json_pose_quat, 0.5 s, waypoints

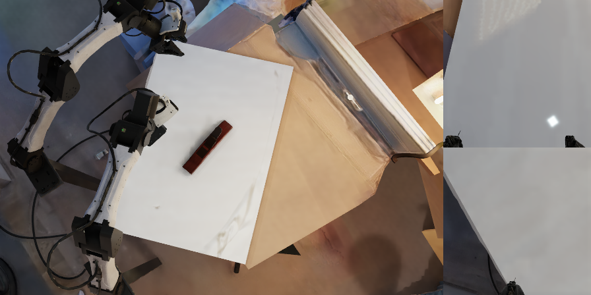R 372 91 146, 21 30 -93, 14 -95 -28, 0. L 580 244 103, 43 -64 -64, -68 -70 23, 51. Camera 368 -275 1406, 10 14 -98, 82 -57 0
{"right": {"position": [0.372, 0.091, 0.146], "rotation": [0.148, -0.981, -0.056, -0.116], "gripper": 0.000}, "left": {"position": [0.580, 0.244, 0.103], "rotation": [0.254, 0.855, -0.296, 0.342], "gripper": 0.051}}

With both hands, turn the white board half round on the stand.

{"right": {"position": [0.296, 0.091, 0.146], "rotation": [0.072, -0.990, -0.008, -0.124]}, "left": {"position": [0.588, 0.301, 0.075], "rotation": [0.249, 0.862, -0.268, 0.351]}}
